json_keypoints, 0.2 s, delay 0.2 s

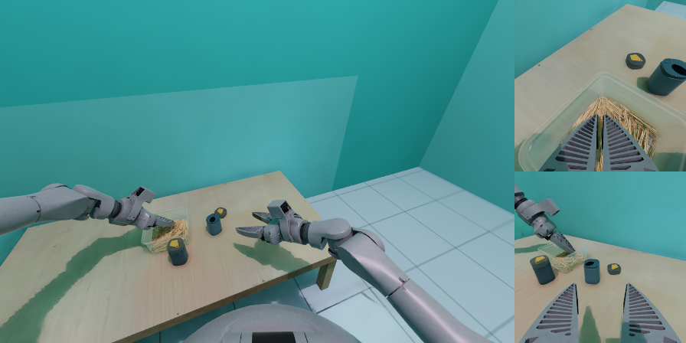R 567 69 120, 55 72 -42, 79 -61 0, 82. L 637 392 47, 49 -37 -79, -56 -83 3, 7. Base. Camera 35 27 685, 84 1 -54, 0 -100 -1
{"right": {"points": [500.3, -17.5, 170.1, 526.1, 100.2, 120.1, 607.2, 37.7, 119.8]}, "left": {"points": [577.9, 435.7, 141.7, 629.5, 380.2, 47.6, 644.9, 402.9, 46.7]}, "base": [0.0, 0.0, 0.000]}

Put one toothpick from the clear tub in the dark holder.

{"right": {"points": [500.3, -17.4, 170.3, 526.0, 100.4, 120.2, 607.6, 37.6, 120.2]}, "left": {"points": [577.4, 438.2, 134.4, 629.1, 382.9, 40.2, 644.2, 405.1, 39.3]}}
